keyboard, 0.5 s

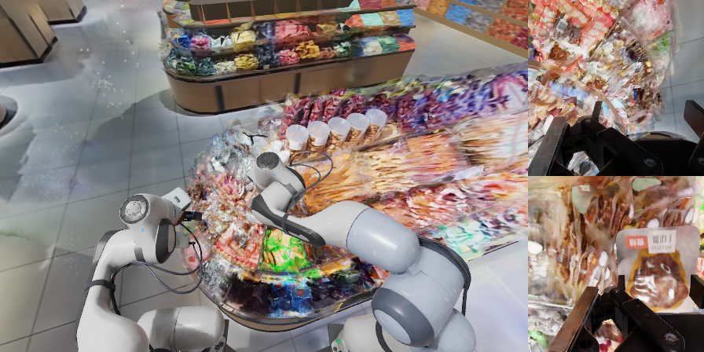R 26 822 557, 4 97 23, 1 23 -97, 67. L -293 771 450, 3 89 45, -100 3 1, 88. Camera 1214, 0 76 65, 100 0 0

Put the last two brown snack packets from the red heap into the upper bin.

R> d12 f8 w18 q1
